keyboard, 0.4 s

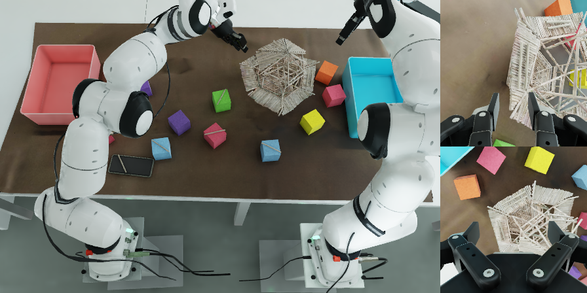R 411 859 760, -22 97 -9, -60 -21 -77, 88. L 87 1015 844, 59 81 -6, 59 -47 -65, 37. Camera 1197, 1 92 39, 100 -1 0

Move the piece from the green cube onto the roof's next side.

L> a30 f9 s46 k1 q5 j12 x1
